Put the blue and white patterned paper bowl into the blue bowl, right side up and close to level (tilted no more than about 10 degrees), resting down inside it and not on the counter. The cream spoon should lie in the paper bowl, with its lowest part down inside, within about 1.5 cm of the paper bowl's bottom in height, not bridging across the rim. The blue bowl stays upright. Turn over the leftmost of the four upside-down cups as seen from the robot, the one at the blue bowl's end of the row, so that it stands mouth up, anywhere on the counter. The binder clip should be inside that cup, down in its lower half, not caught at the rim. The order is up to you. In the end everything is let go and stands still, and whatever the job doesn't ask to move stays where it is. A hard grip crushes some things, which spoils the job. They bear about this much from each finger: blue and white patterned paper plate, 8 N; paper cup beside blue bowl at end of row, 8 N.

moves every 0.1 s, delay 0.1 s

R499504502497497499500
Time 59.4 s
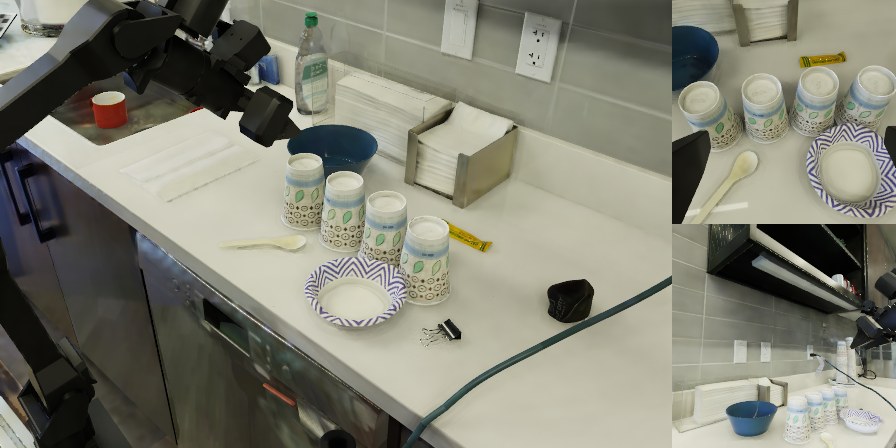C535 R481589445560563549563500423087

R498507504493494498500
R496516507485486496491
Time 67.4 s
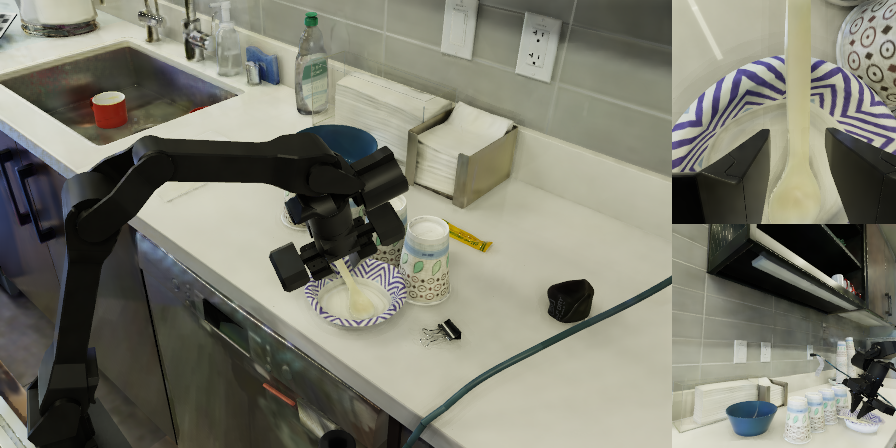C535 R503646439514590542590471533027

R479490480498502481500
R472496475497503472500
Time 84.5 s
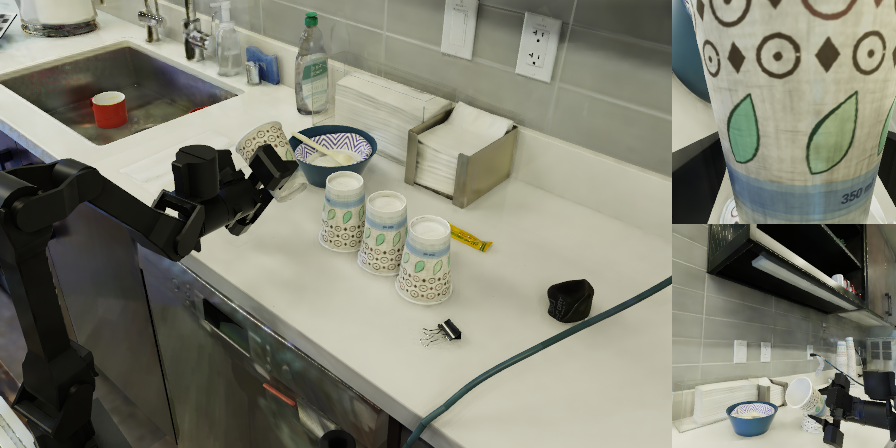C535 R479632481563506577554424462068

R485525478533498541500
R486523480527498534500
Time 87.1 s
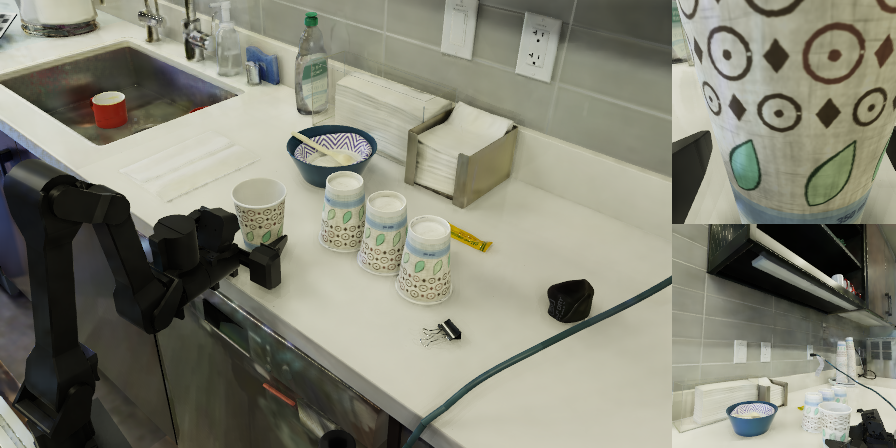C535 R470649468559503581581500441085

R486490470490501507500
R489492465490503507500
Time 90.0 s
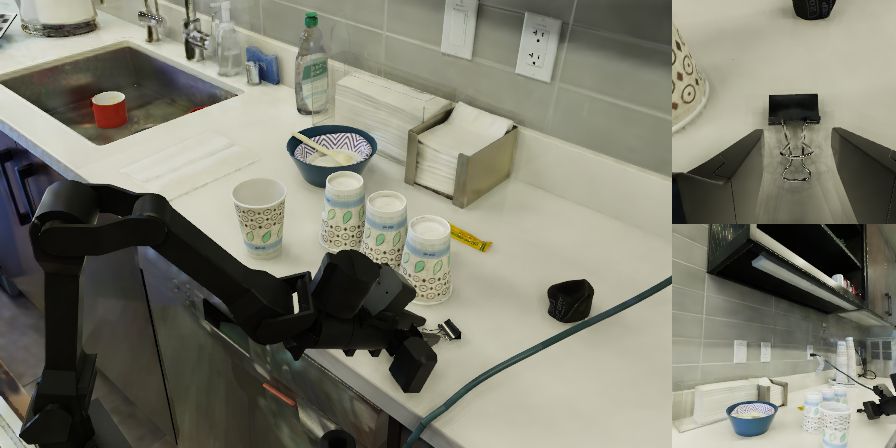C535 R533654414582542539543500410033

R505507502
R503502501500500500495
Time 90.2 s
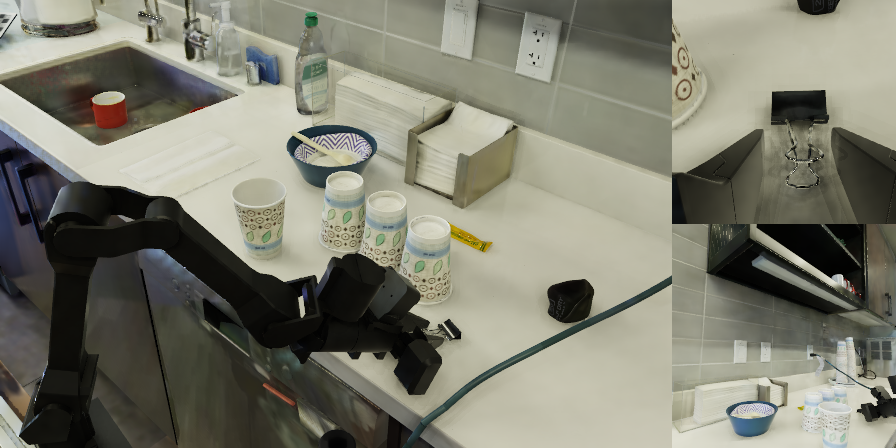C535 R535656415582542539543500410033

R501501500500500500495
R500499500500500500492
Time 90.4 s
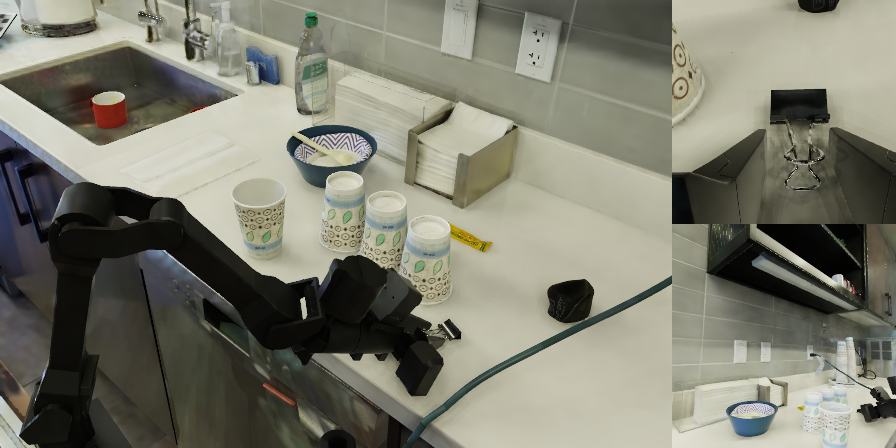C535 R535657416582542539543500410028

R500500500500500500492
R500501500500501500495
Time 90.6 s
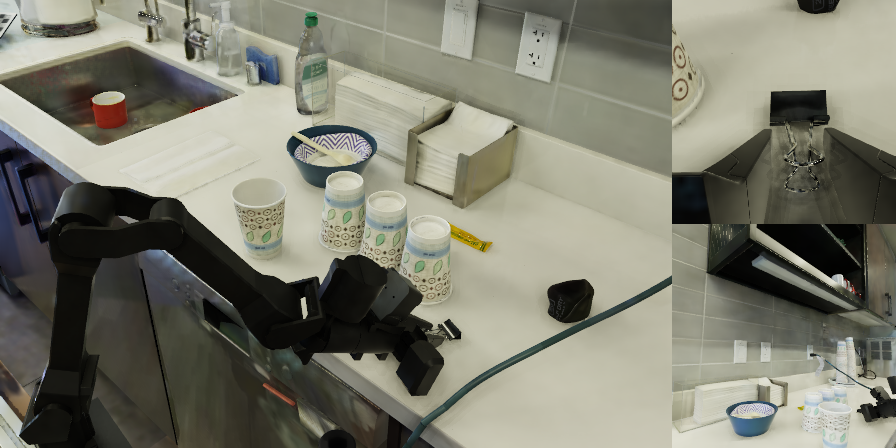C535 R535657416582542539543500410020

R500500500500500500494
R500500500500500500492
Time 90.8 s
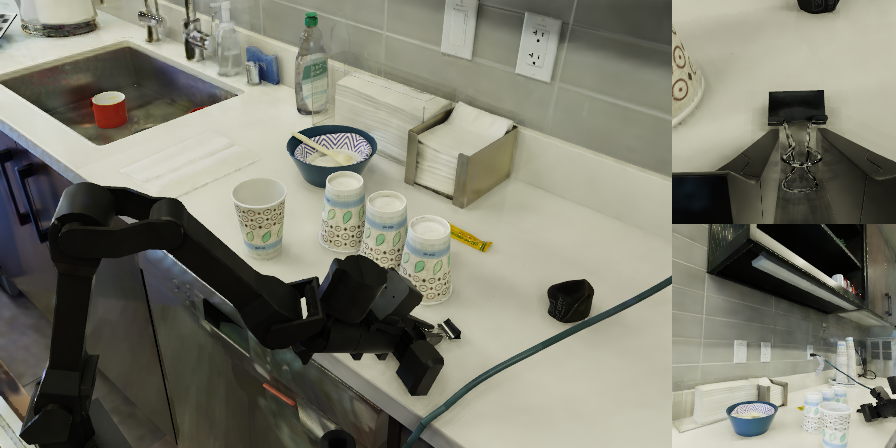C535 R535657416582541539543500410015

R500499500500500500495
R500500500500500500495
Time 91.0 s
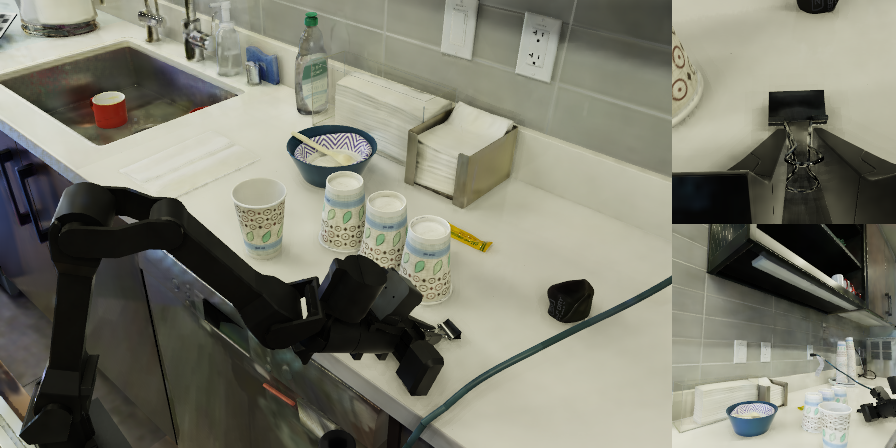C535 R535657416582542539543500410012

R500500500500500500495
R500500500500500500495
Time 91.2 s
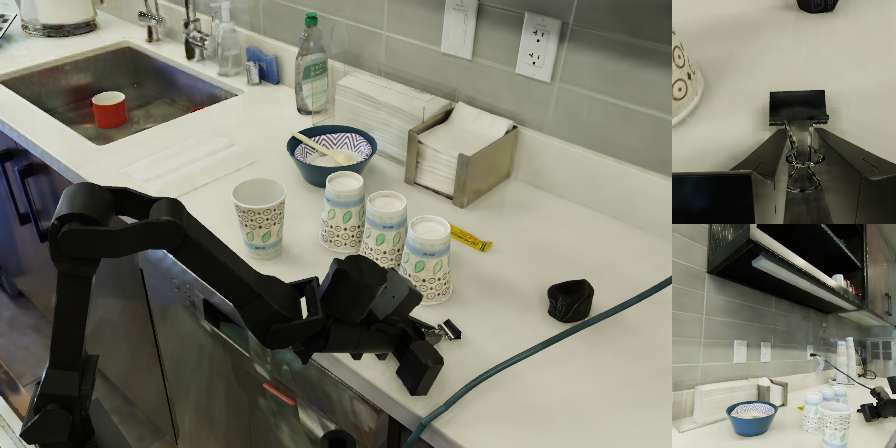C535 R535657416582542539543500410011

R500500500500500500495
R499496499500500500495
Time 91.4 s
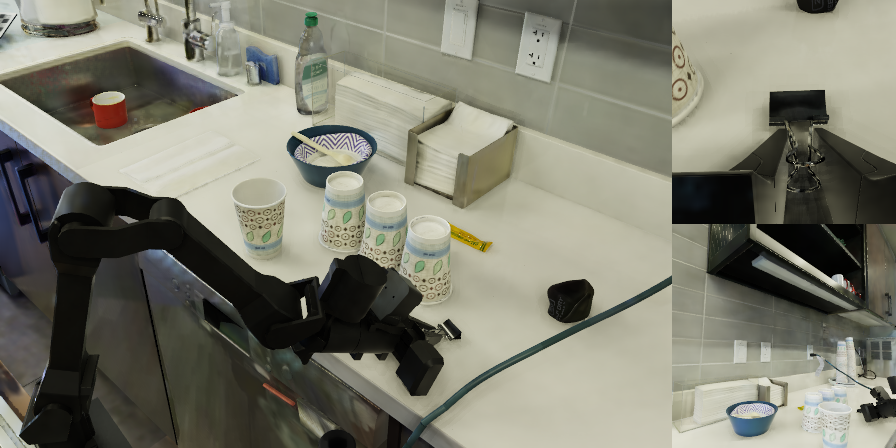C535 R535657416582542539543500410011

R498492499500500500506
R493482500
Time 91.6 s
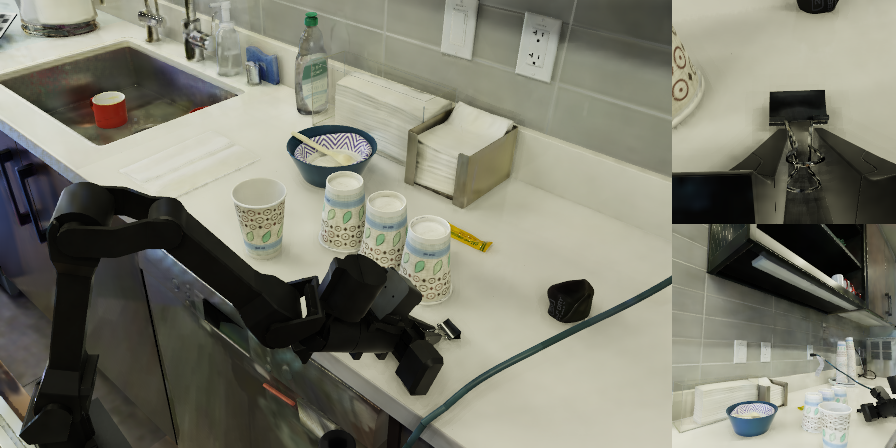C535 R535656415582542539543500410011

R489474502499500501500
R475472514498497507500
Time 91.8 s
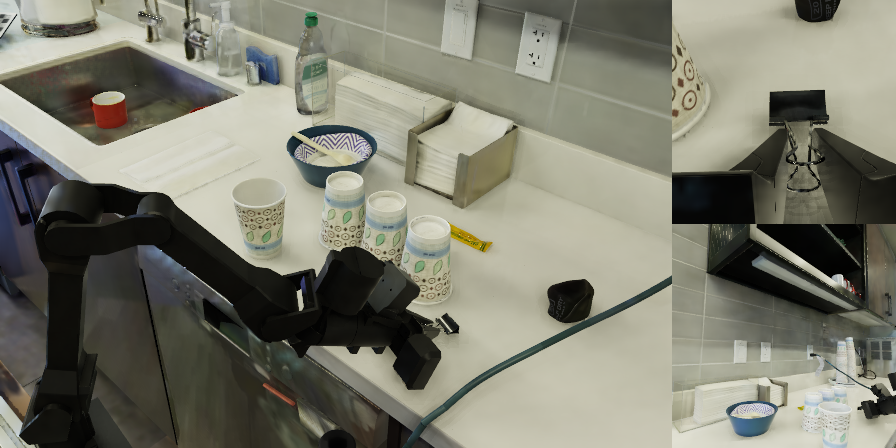C535 R533652415582542539543500410011

R463475528498495512500
R455476536496493515500
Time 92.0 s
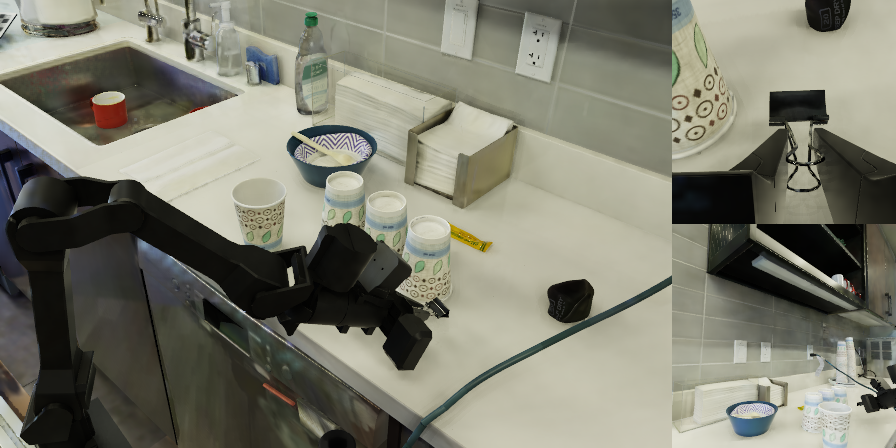C535 R528646419579547540545501411011

R453476538495493516500
R452472538493492515500
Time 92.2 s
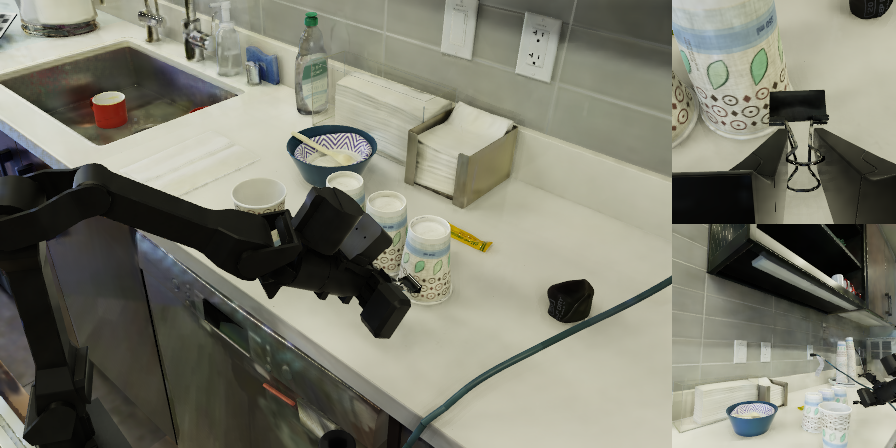C535 R519642427571557543549504413011

R452471538493491515500
R453468537492490514500
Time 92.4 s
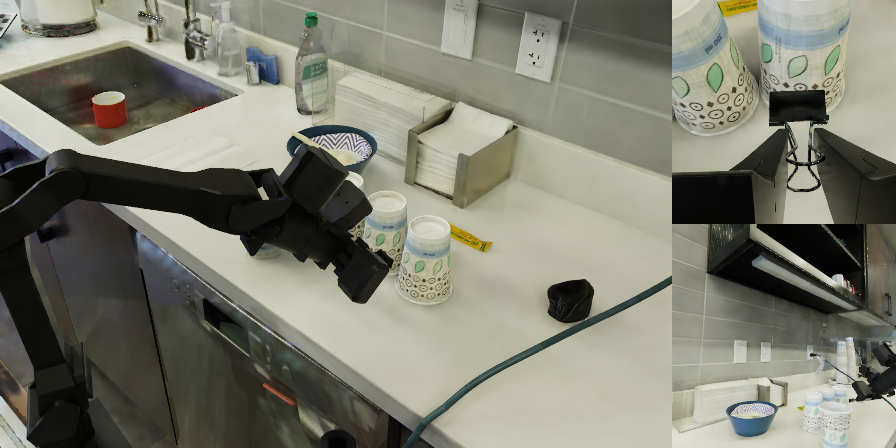C535 R510636435562566543554505416011

R453468536491489513500
R453470536489488512500
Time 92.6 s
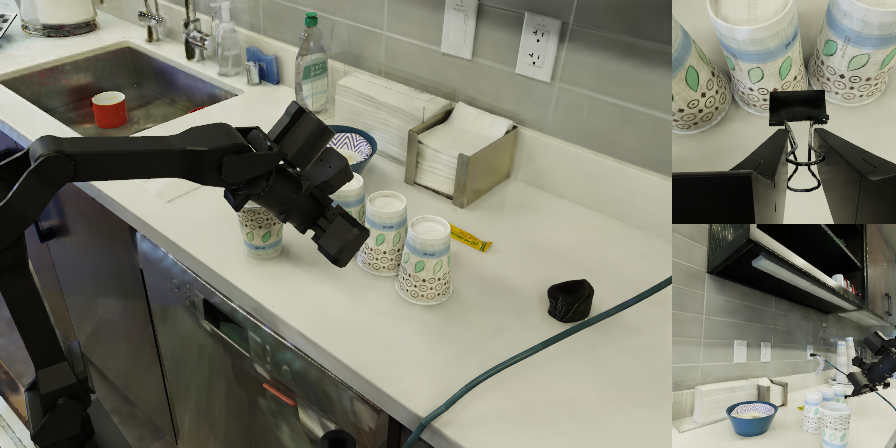C535 R501629443552574544560506420011

R453473536488488511500
R453481537487487510500
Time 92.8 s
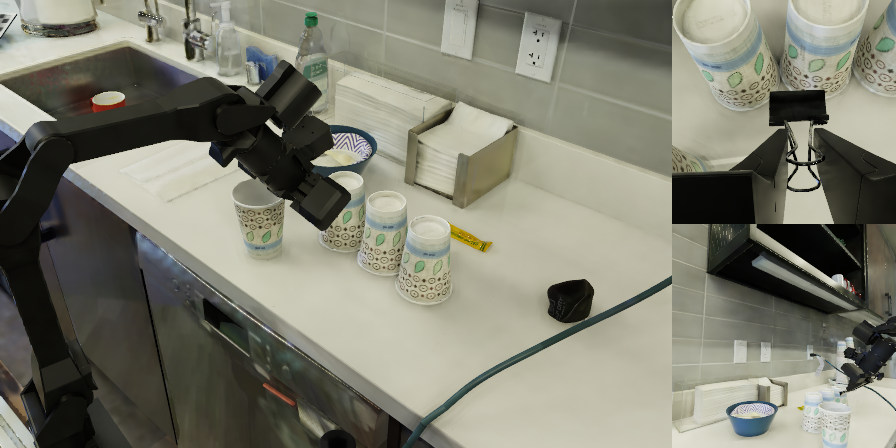C535 R491623450542581542566504425011

R453489537486486510500
R460495531487488507500
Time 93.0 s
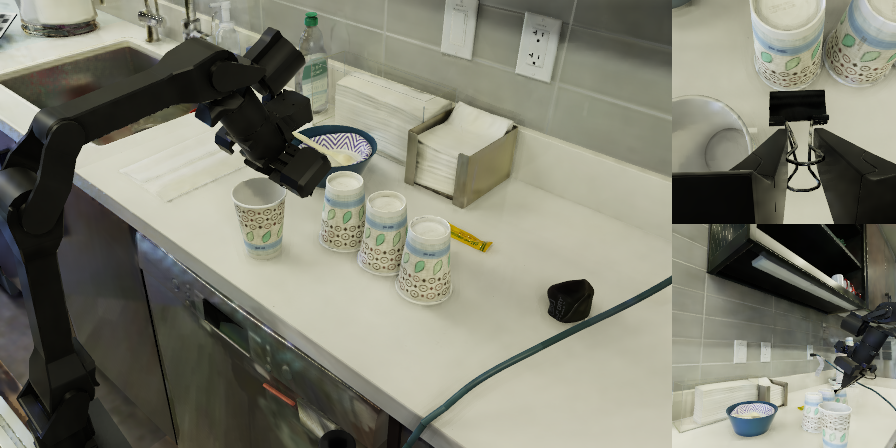C535 R482619458532587537573503431011

R467497526489490505500
R479499517493494503500
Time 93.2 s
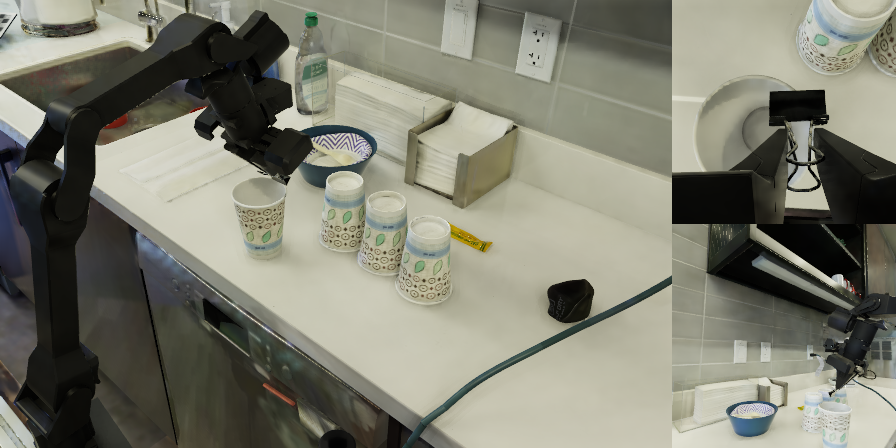C535 R474618465525591532578500438011

R487499511496496502500
R495500504
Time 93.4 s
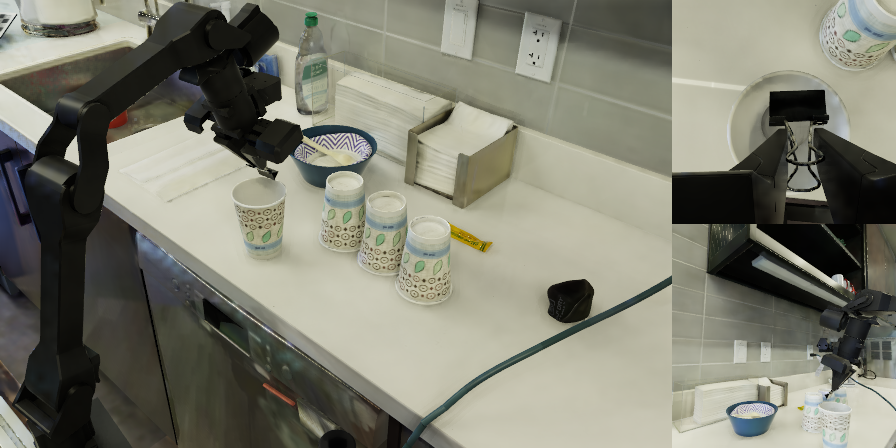C535 R470618468522593529581499441011

hold
hold
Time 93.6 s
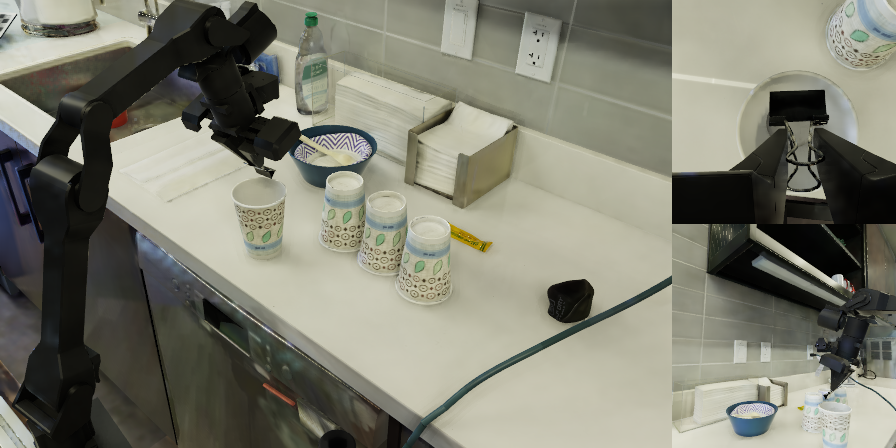C535 R469618469521594528581499442011

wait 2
R500503499499500501500
R500508499497500502500
R500518500495500503500
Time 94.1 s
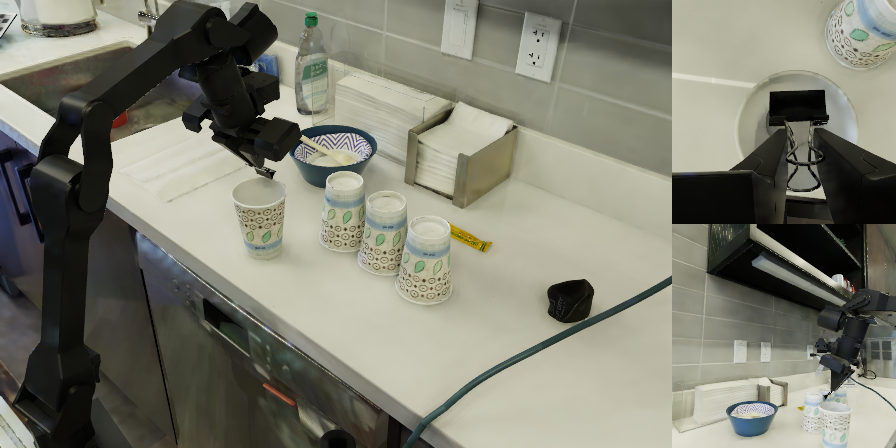C535 R469619468521594527581499442011

R501526500493500505500
R501529499492500506500
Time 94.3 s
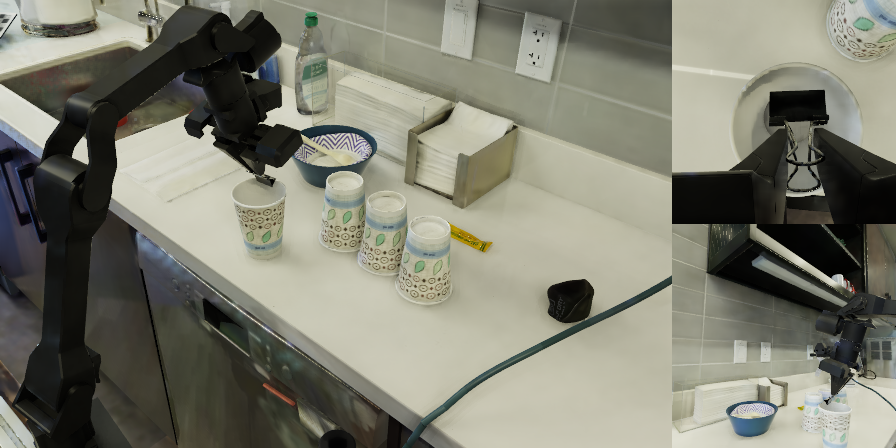C535 R470623468518596523581499442011

R500528499492500506500
R500525499492500505500
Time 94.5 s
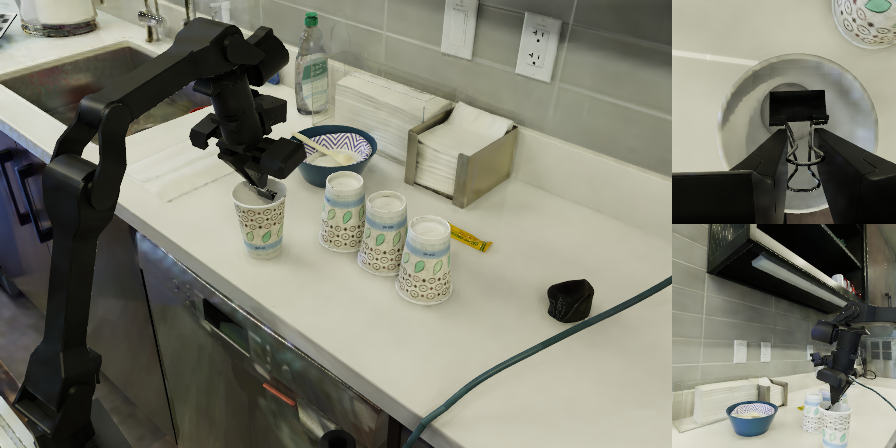C535 R470629468514597518581499441011

R499523500493500505500
R499522499493500505500
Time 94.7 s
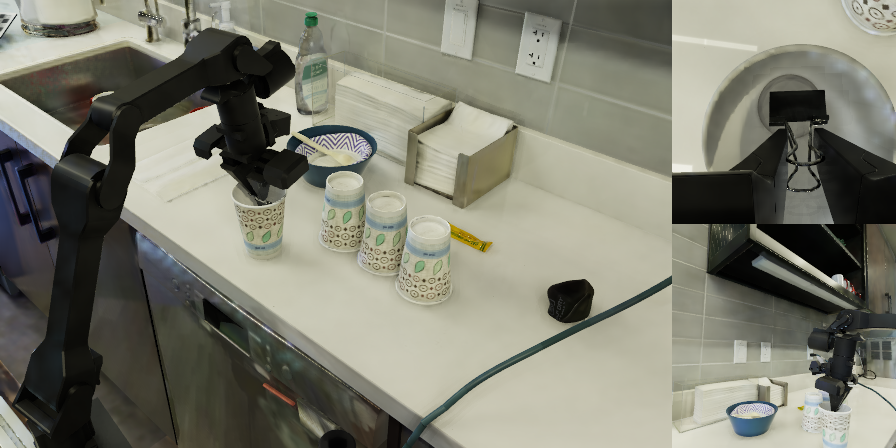C535 R470634468511599513581499441011

R499522499493500504500
R499516500495500503500
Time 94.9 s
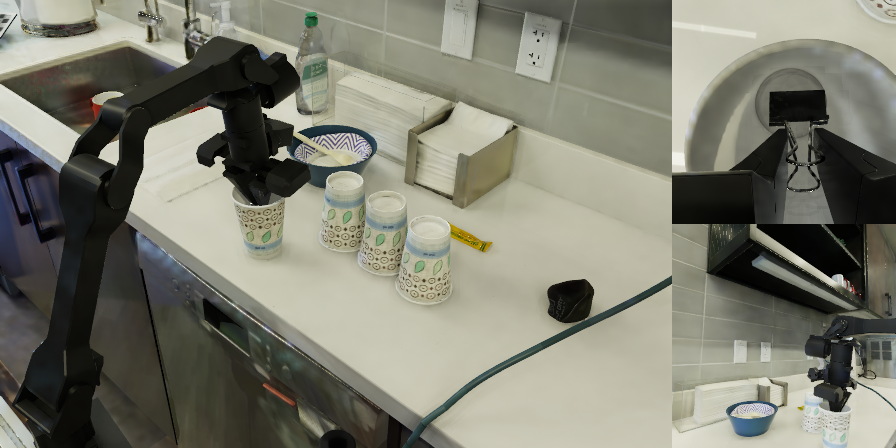C535 R470638468508599508581498442011

R499510500497500502500
R500504500499500501514
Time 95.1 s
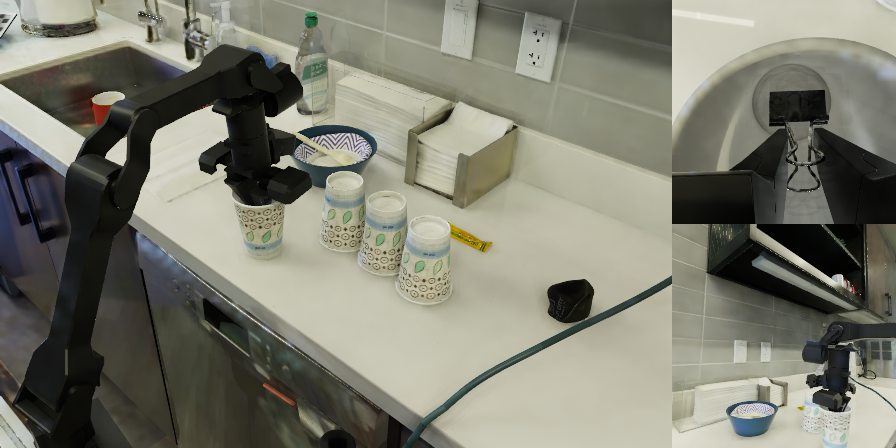C535 R469641468506600505581498442011

R500501500500500501510
R500500500500500500505
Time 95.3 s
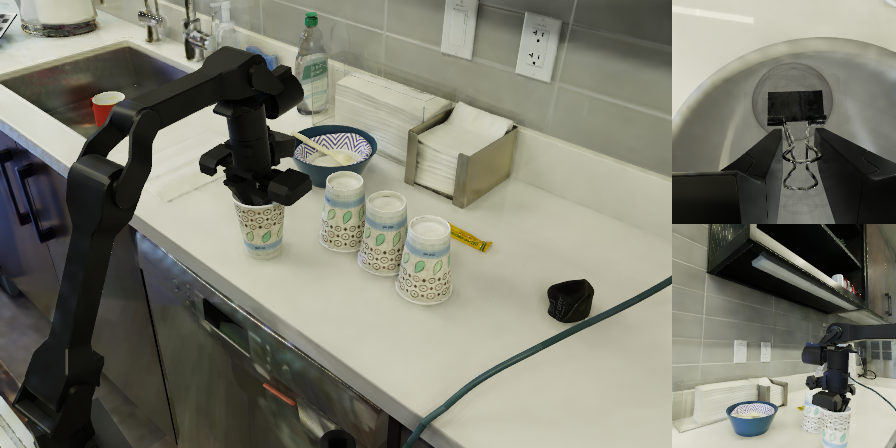C535 R469642468505600504581498442020

hold
hold
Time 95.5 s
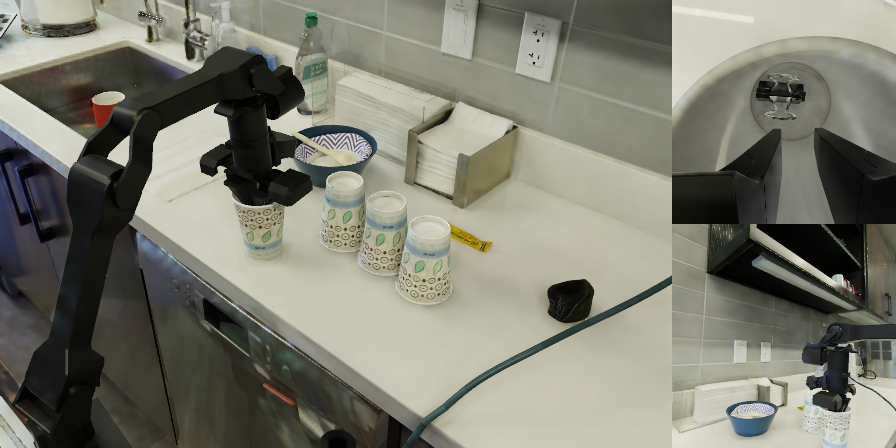C535 R470642467505600504581498442019

hold
hold
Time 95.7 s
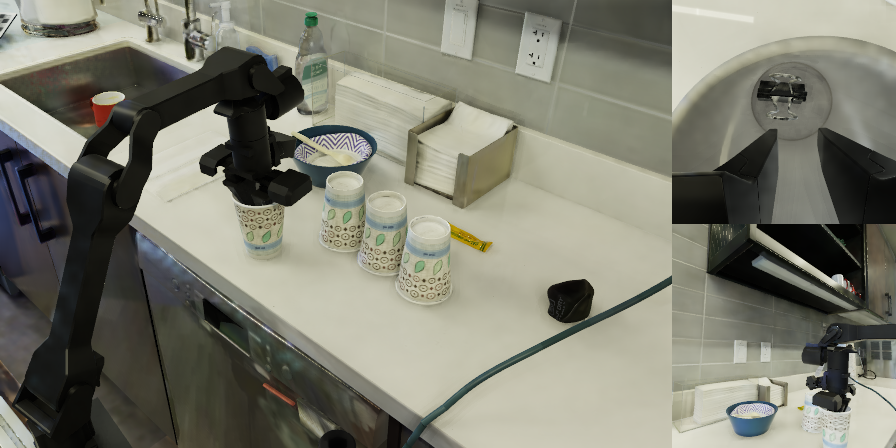C535 R469642467505600504581498442019

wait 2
R500496500502500499500
R500491500503500499500
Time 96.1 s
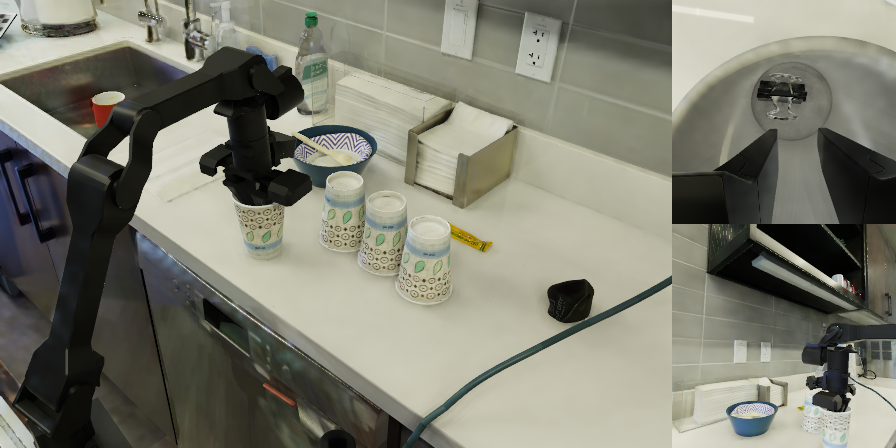C535 R469642467505600504581498442019

R501481502506500496500
R501472502508500494500
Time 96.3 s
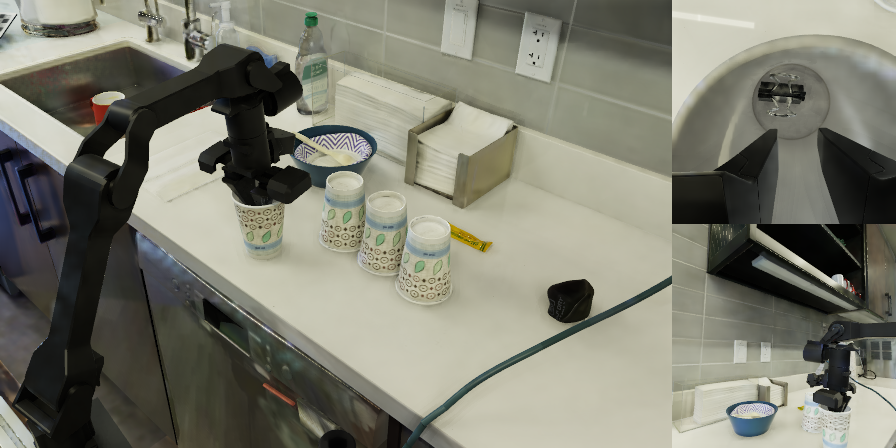C535 R470639468507600507581498442019

R500461501511500492500
R500455500513500491500
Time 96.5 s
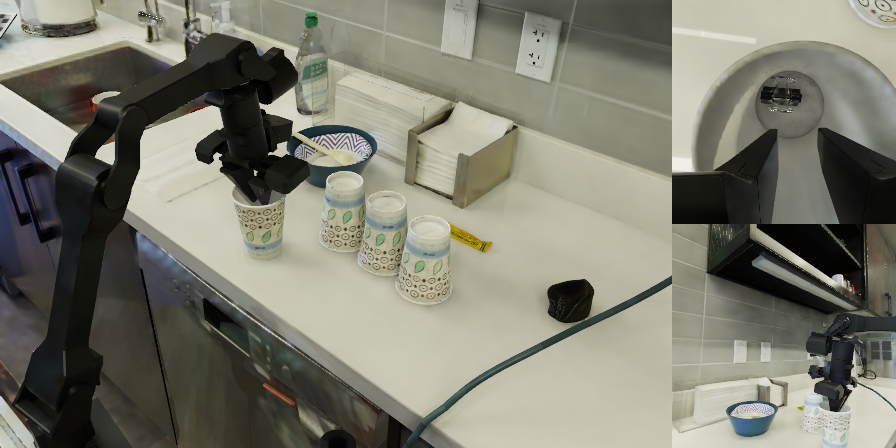C535 R470633468511599513581498441019

R498454497513500491500
R497458495511500492500
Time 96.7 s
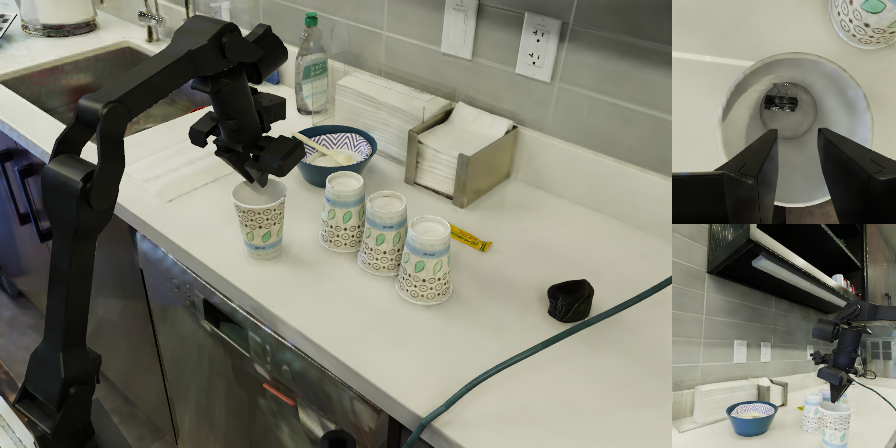C535 R470624468518596522581498441019

R496471495507500495500
R496482495503500498500
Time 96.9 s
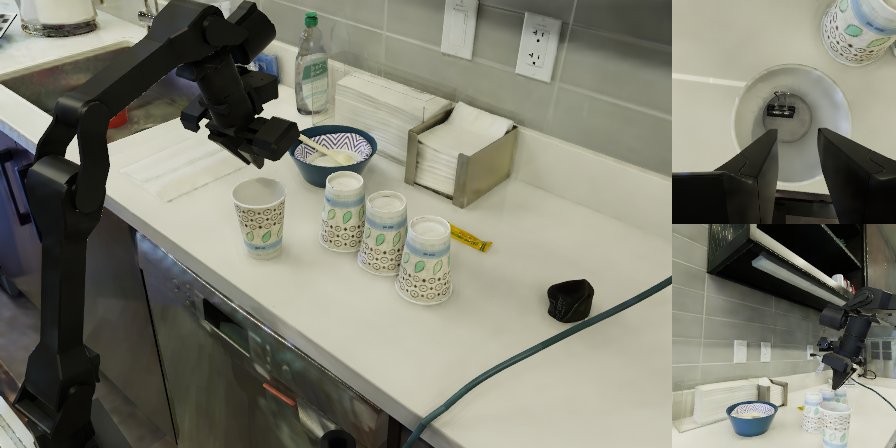C535 R469616467522593529581498441019

R498493497
R499497499
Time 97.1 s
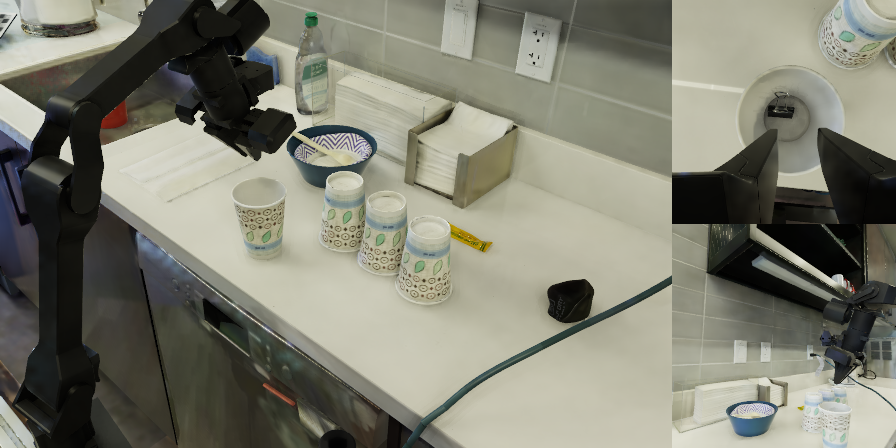C535 R468613466523593530581499441019

hold
hold
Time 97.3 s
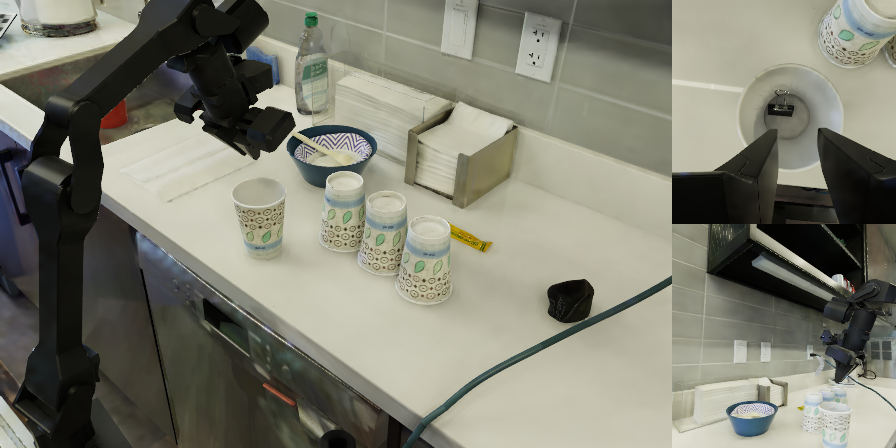C535 R468613466523593530581499441019

hold
hold
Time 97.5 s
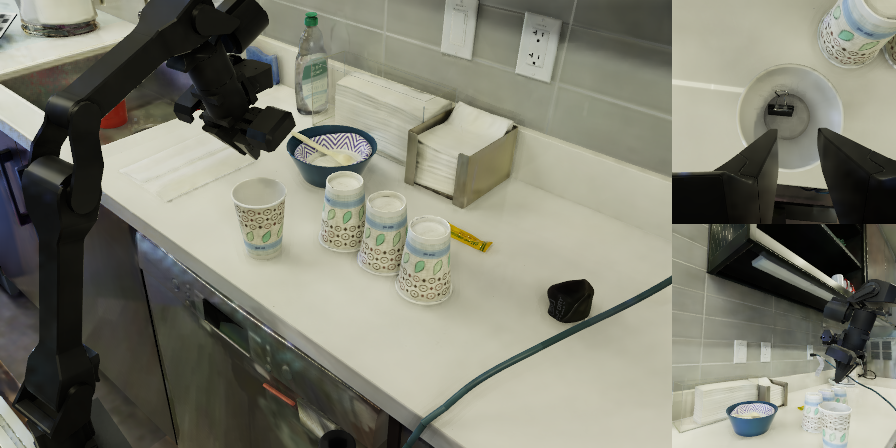C535 R468613466523593530581499441019

hold
hold
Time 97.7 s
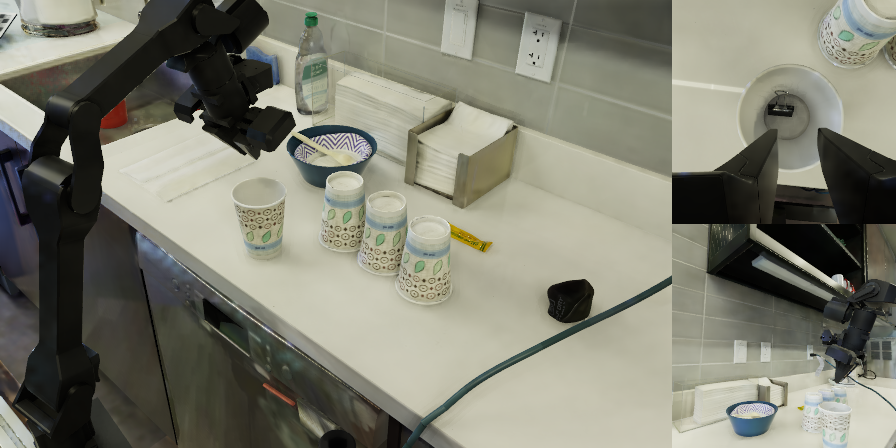C535 R468613466523593530581499441019

hold
hold
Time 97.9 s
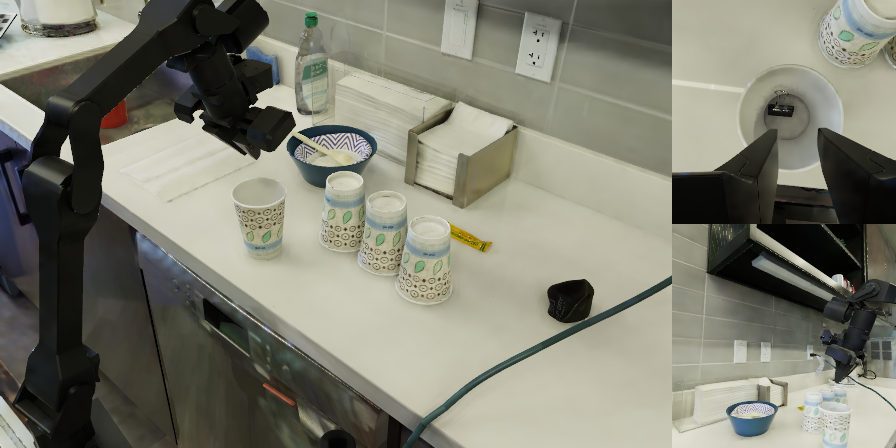C535 R468612466523593530581499441019

hold
hold
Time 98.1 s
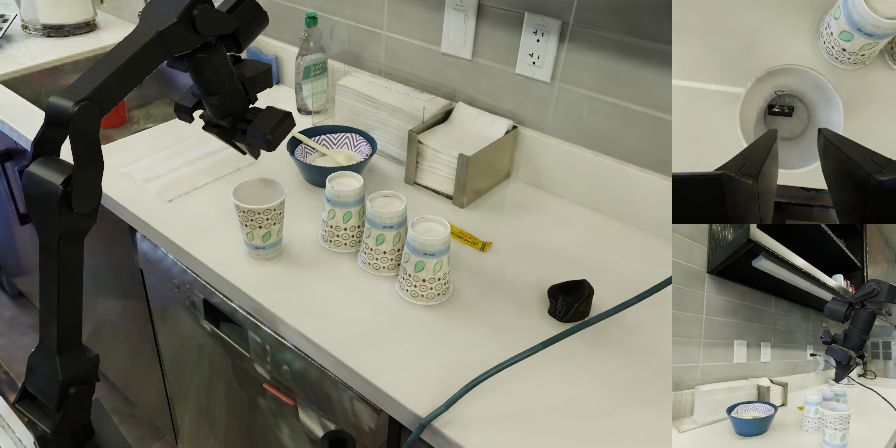C535 R468612466523593530581499441019

hold
hold
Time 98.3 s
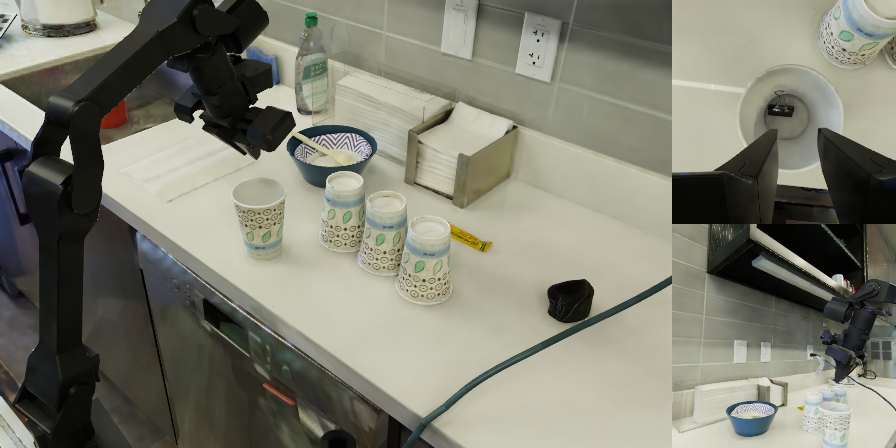C535 R468612466523593530581499441019

hold
hold
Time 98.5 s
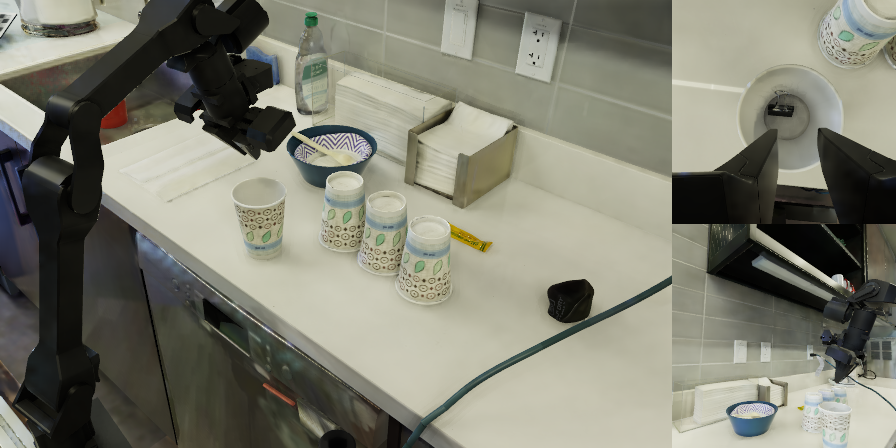C535 R468613466523593530581499441019

done
